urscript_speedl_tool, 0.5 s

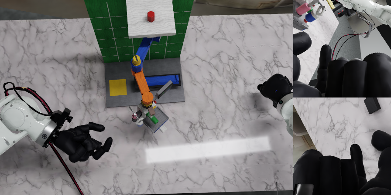R 451 1044 330, 28 96 2, 25 -6 -97, 27, tips -16 -139 197, -5 -168 190, -30 -137 94, -13 -136 82, 2 -128 80. L -118 883 158, 77 33 55, 58 1 -82, 25, tips -32 151 185, -21 172 181, -29 139 86, -18 136 76, 1 130 70. Camera 1124, 0 96 29, 100 0 0

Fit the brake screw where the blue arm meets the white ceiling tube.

speedl(in_tool([0.035, 0.011, 0.036, 0.02, -0.11, 0.17]), a=5) # right
rq_move(168) # right
set_thumb([0.000, 0.000, 0.000]) # right
set_index([0.000, 0.000, 0.000]) # right
set_middle([0.000, 0.000, 0.000]) # right
set_ring([0.000, 0.000, 0.000]) # right
set_little([0.000, 0.000, 0.000]) # right
speedl(in_tool([0.000, 0.000, 0.000, 0.00, 0.00, 0.00]), a=5) # left
rq_move(179) # left
set_thumb([0.000, 0.000, 0.000]) # left
set_index([0.000, 0.000, 0.000]) # left
set_middle([0.000, 0.000, 0.000]) # left
set_ring([0.000, 0.000, 0.000]) # left
set_little([0.000, 0.000, 0.000]) # left
